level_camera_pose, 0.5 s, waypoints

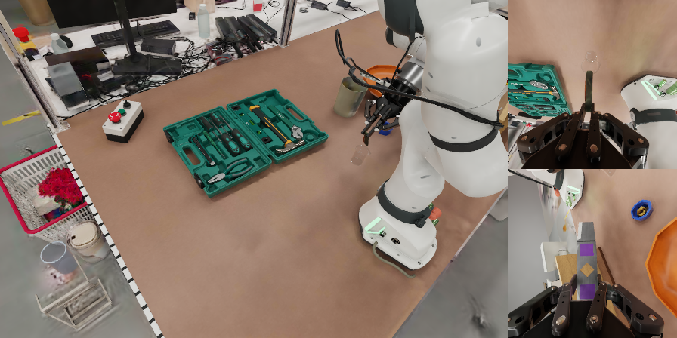R 765 532 905, 26 66 -71, -21 75 62, 44. L 407 592 673, -48 79 -39, 63 0 -77, 15. Camera 757, 6 76 64, 100 -8 0
R691633476526566429479575562044 L602648418452579461563500423015

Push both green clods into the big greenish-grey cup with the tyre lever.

R706635475544545422469589533004 L602648418452579461563500423000
